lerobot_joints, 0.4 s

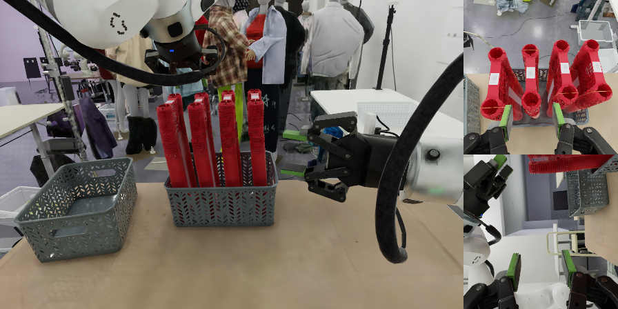R joints 69 -54 -40 -160 109 157 -53, 369 -113 315, 37 93 0, 0 0 -100, 49. L joints 21 -11 -54 -107 22 138 -46, 577 68 396, 71 -2 -70, -2 -100 0, 51. Camera -40 -44 507, 90 5 -42, 3 -100 -5
{"right_j1.pos": 68.9, "right_j2.pos": -54.3, "right_j3.pos": -40.3, "right_j4.pos": -159.8, "right_j5.pos": 109.2, "right_j6.pos": 156.8, "right_j7.pos": -53.0, "right_grip.pos": 60, "left_j1.pos": 21.3, "left_j2.pos": -11.2, "left_j3.pos": -54.0, "left_j4.pos": -107.2, "left_j5.pos": 22.3, "left_j6.pos": 137.5, "left_j7.pos": -45.7, "left_grip.pos": 62}

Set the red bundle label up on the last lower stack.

{"done": true}
